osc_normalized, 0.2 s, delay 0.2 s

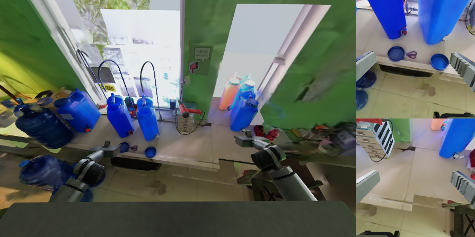R 534 -419 493, 74 -1 -67, 0 -100 0, 78. L 511 437 428, 75 2 -66, 1 -100 -2, 78. Base. Camera 79 1 1158, 68 0 -73, -1 -100 0

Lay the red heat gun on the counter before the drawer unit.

[0.000, 0.000, 0.000, 0.000, 0.000, 0.000, -0.99, 0.000, 0.000, 0.000, 0.000, 0.000, 0.000, -0.99, 0.061, 0.016, 0.030]
